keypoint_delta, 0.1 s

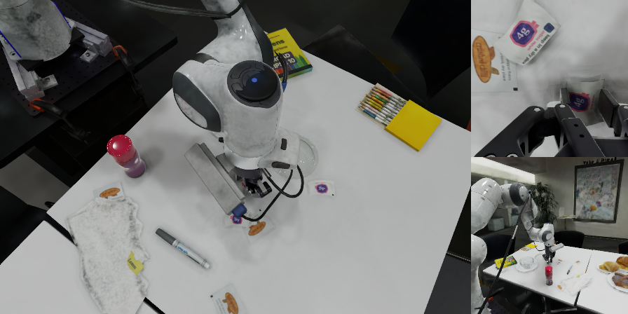R 25 641 259, -1 100 1, -55 -1 83, 37. Camera 653, 1 89 45, 100 -1 0

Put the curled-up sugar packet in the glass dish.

R499494504479500529520501468
